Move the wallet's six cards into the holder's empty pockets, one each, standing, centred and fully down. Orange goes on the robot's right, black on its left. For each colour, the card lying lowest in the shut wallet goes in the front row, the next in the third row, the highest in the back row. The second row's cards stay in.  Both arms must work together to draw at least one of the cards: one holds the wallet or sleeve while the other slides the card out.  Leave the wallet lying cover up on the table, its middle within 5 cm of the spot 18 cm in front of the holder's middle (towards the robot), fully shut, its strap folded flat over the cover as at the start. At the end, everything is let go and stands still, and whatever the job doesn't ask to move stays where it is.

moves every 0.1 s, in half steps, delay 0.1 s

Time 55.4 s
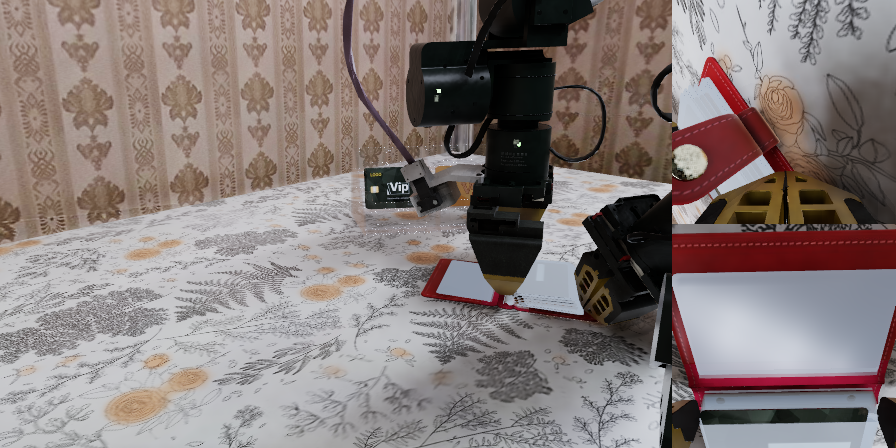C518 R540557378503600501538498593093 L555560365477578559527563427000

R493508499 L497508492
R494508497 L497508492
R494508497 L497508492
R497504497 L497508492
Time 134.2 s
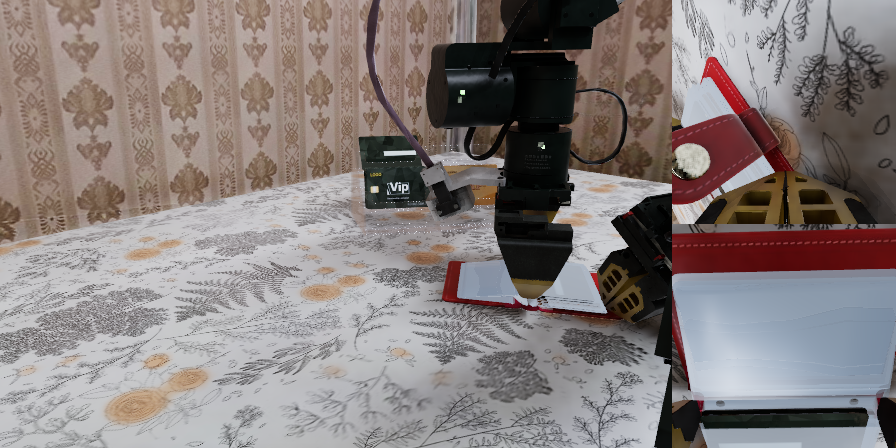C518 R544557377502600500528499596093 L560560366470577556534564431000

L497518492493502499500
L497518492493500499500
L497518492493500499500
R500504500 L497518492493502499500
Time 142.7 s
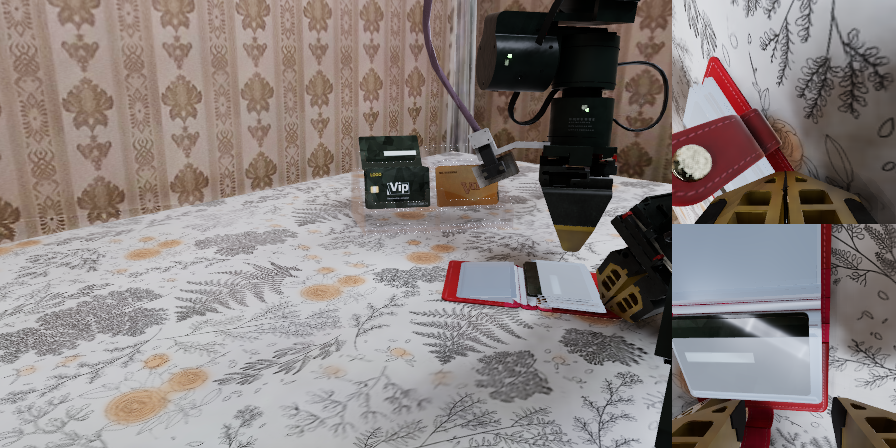C518 R557551383495598482536518592040 L560560366470577557534564432000

R488504489447490552473 L495516490492500500500
R484512485452488548486 L495518490493500499500
R471514481466488542488 L495518490492500500500
R464514483477488536500 L495518490492500500500
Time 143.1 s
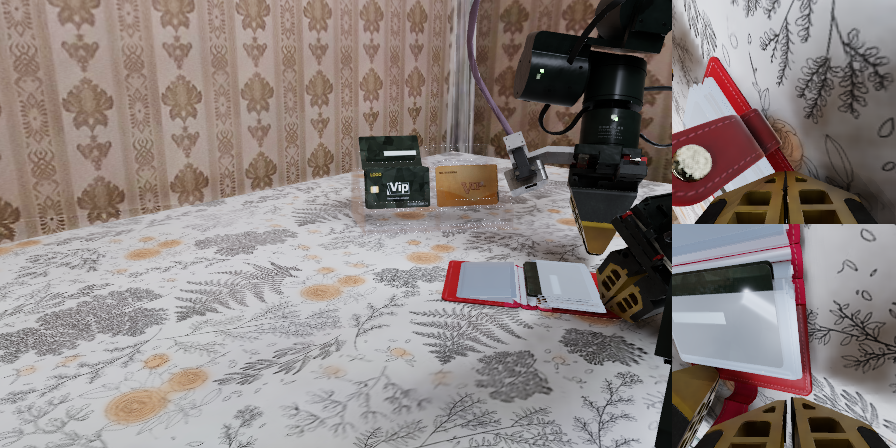C518 R564554384484591463536540584004 L560560366470577557534564432000

R457508485486488533500 L495516490493500499500
R460510490490490529500 L495516490492500500500
R466510493492490523500 L495518490492500500500
R472508495494492519500 L495516490493500499500
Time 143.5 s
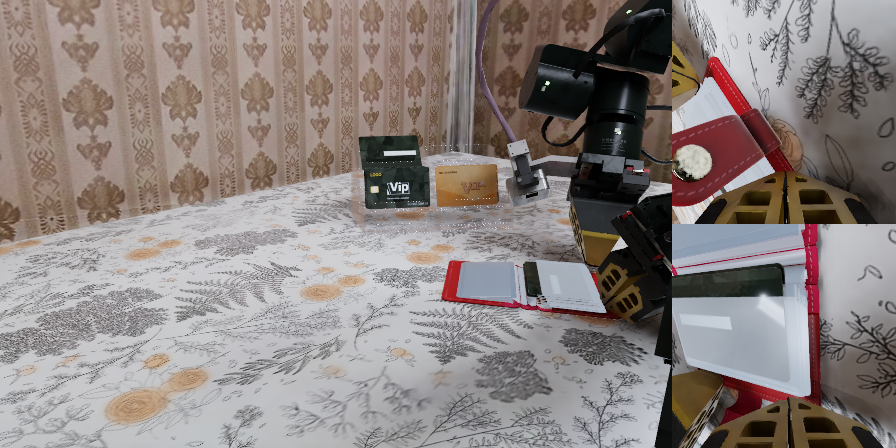C518 R563556383477587456532549581000 L560560366470577557534564432000

R473506497494492516500 L495518490492500500500
R477508495495492514500 L495516490492500500500
R479508497495492514500 L495518490492500500500
R479508497495492514500 L495516490492500500500
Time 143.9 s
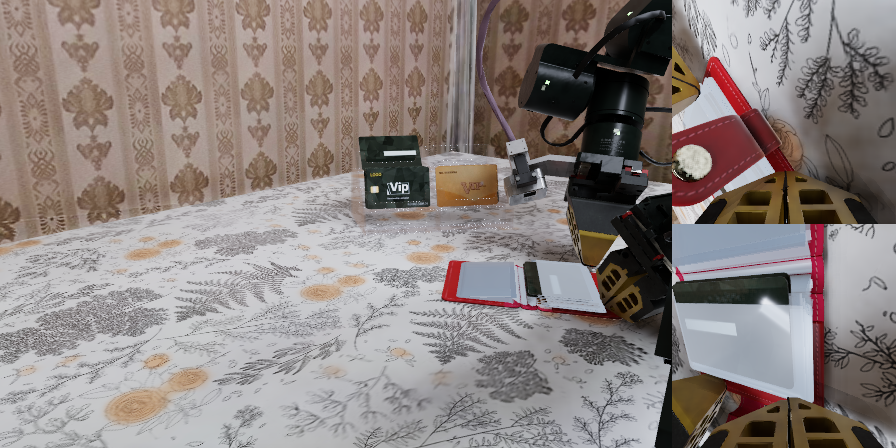C518 R562556383475586456530550581000 L560560366470577557534564432000

R481510496495494512500 L495518490492500500500
R486510498496496507500 L495518490492500500500
R491508497 L495516490492500500500
R496506499 L495516490492500500500
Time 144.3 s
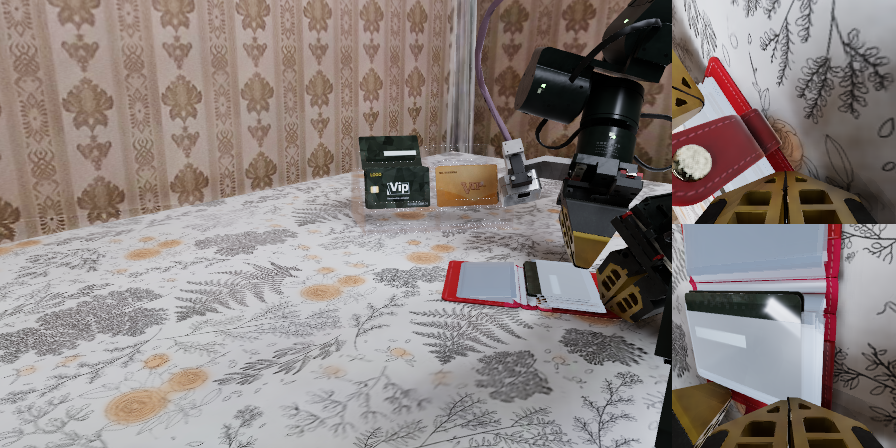C518 R560557382472583453525554580000 L560560366470577557534564432000

R499506501 L495516490493500499500
R503506503 L495518490492500500500
R503506503 L495518490492500500500
R503504503 L495518490492500500500
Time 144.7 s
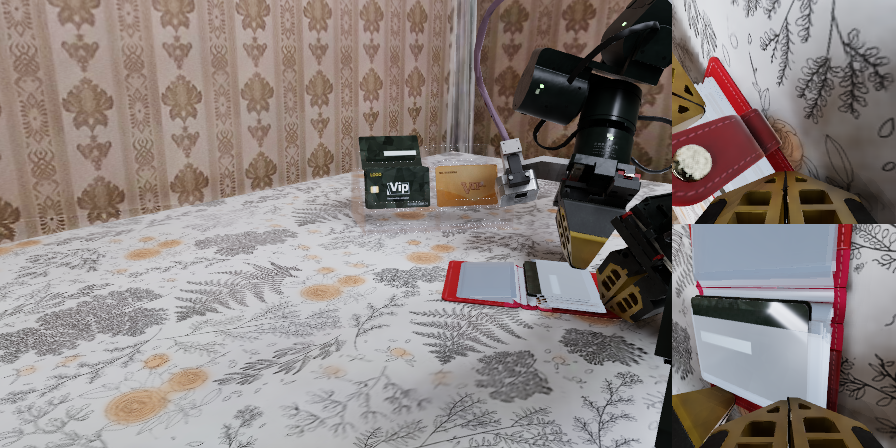C518 R559557382471583452524555580000 L560560366470577557534564432000

R503504503 L495518490492500500500
R503504503 L495516490492500500500
R503504503 L495516490493500499500
R503504503 L495516490493500499500
R503504503 L495516490492500500500
R503504503 L495518490492500500500
R503504503 L495518490492500500500
R503504503 L495516490492500500500
R503504503 L495516490492500500500
R497502503 L495516490492500500500
R493502505 L495518490492500500500
R487500505 L495518490492500500500
R480500506 L495518490492500500500
R476500508 L495516490492500500500
R475498509 L495516490493500499500
R478498509 L495516490492500500500
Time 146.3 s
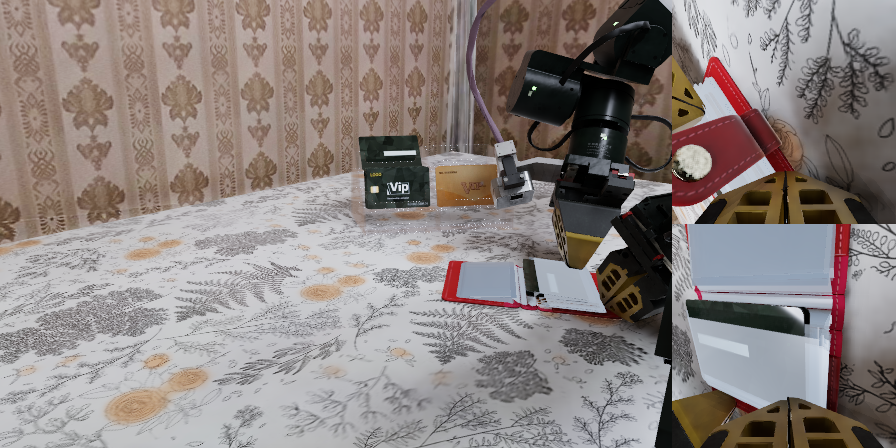C518 R558557382473583451525555580000 L560560366470577557534564432000

R482500508 L495518490492500500500
R485500505 L495518490492500500500
R486500506 L495518490492500500500
R486500506 L495516490492500500500
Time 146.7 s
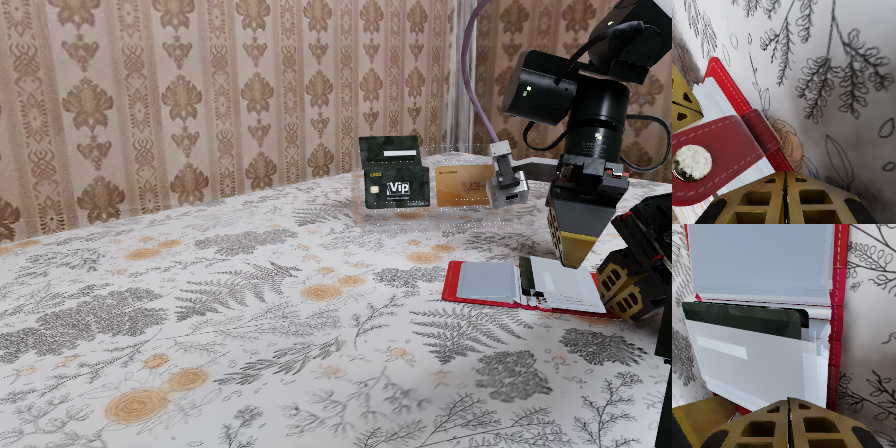C518 R557557382473583451525555579000 L560560366470577557534564432000

R486498506 L495518490492500500500
R486500506 L495518490492500500500
R486500506 L495516490492500500500
R483490506 L495516490492500500500
R479482508 L495518490492500500500
R473466508506498503514 L495518490492500500500
R468452508509498503505 L495516490492500500500
R460452501521498495523 L495516490492500500500
R460458487531496488518 L495518490492500500500
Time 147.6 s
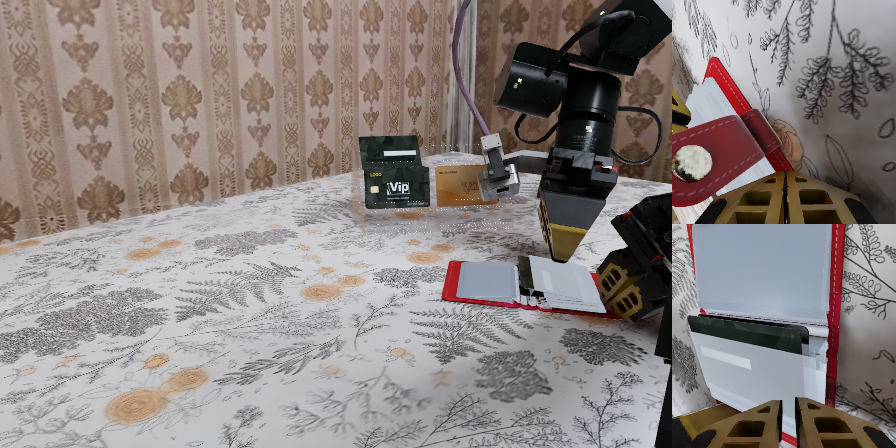C518 R554555384473585455527552581010 L560560366470577557534564432000

R461466477539494479539 L495516490492500500500
R468472470544496473526 L495518490492500500500
R474478478548500468537 L495518490492500500500
R480482484550504467525 L495516490492500500500
